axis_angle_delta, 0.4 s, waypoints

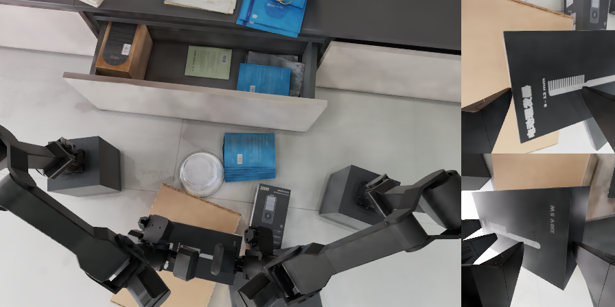R -198 -53 214, 0 56 -83, -10 -83 -56, 52. L -191 83 205, 8 -40 -92, -15 -91 38, 79. Camera -114 -33 970, 23 2 -97, 11 -99 1

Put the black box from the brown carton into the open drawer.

right position: 5.5 1.3 5.1; rotation: 0.96 -0.18 -0.22 1.7; gripper: 5.0
left position: 5.3 0.4 5.1; rotation: -0.78 -0.18 0.60 1.3; gripper: 7.7
